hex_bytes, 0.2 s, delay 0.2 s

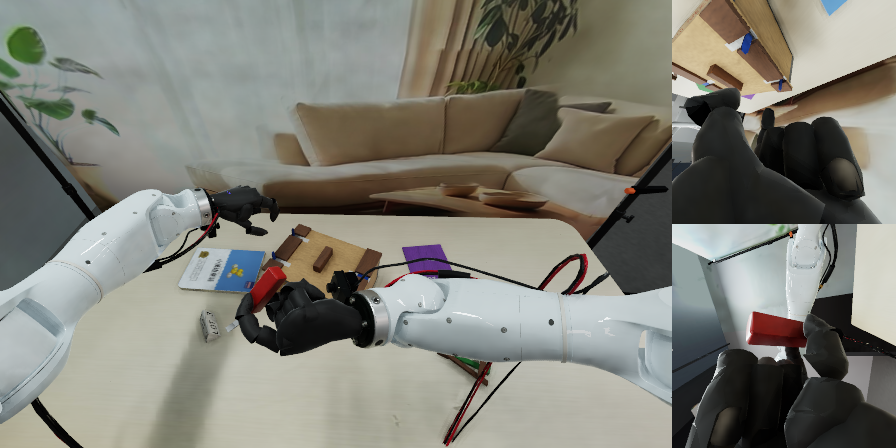R -123 386 236, -89 31 34, 45 75 48, 18, tips 0 -135 190, -2 -163 187, -20 -127 109, -5 -129 101, 11 -125 93. L -169 514 525, 68 71 -20, 28 0 96, 33, tips -27 115 191, -28 157 186, -33 122 110, -15 126 104, -3 128 97. Camera 704, -1 70 72, 100 1 0

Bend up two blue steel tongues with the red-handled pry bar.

800800800800800800FFE8008008008008008008008008008008008008008008008008008008008008009F8800800800800800800800800800800800800800800800
